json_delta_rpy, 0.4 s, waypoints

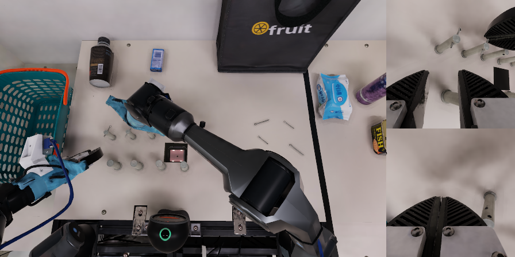R 314 152 63, 16 34 -93, -40 -84 -38, 0. L 220 256 75, 58 -40 -71, 4 -86 51, 32. Camera 107 -24 691, 29 1 -96, 1 -100 -1

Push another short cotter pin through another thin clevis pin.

{"right": {"position": {"x": 17.5, "y": -20.9, "z": 19.7}, "rotation": {"roll": -1.1, "pitch": -0.5, "yaw": 2.7}, "grip": 0.17}, "left": {"position": {"x": 0.1, "y": -15.1, "z": 7.9}, "rotation": {"roll": -1.0, "pitch": -2.7, "yaw": -5.2}, "grip": 0.35}}
